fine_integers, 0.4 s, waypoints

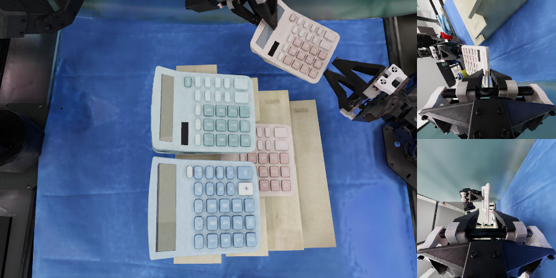R 124 -222 150, 70 72 1, 1 1 -100, 38. L 220 -89 168, -42 -51 -75, 36 67 -65, 16. Camera -142 5 680, 24 4 -97, 1 -100 -4
12411,-22211,15001,-14690,6016,-6016,3797,22031,-8868,16786,-7256,-26001,9268,1604

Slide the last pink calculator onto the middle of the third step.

16112,-19256,14892,-14567,6098,-5868,3798,22030,-8868,16795,-7254,-25997,9248,0
